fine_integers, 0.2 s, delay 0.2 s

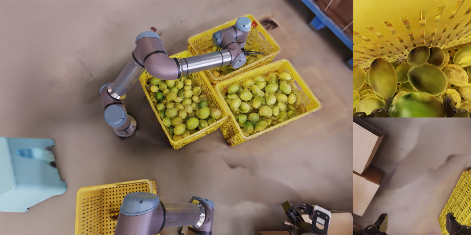R 376 -440 429, 48 2 -87, 0 100 2, 88. L 804 290 159, 6 -11 -99, -93 36 -9, 75. Camera 89 -85 1158, 19 27 -95, 82 -57 0
37640,-43968,42912,109,26359,307,8754,80358,29013,15938,17511,-25822,1950,7543

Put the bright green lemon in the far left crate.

37640,-43969,42913,110,26359,307,8760,80287,29024,15404,17508,-25819,1938,8759
